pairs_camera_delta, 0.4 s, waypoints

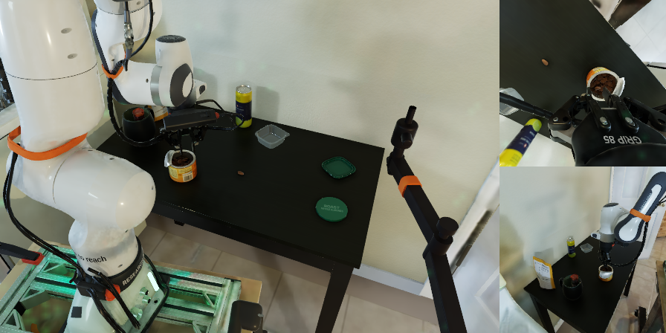R -186 -51 1116, 0 74 67, -96 19 -20, 34. Camera 792, 1 -75 -66

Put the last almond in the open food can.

position x=+107 y=+16 z=+0 rotation rx=-0.4 ry=-22.6 rz=-19.5 grip=-1
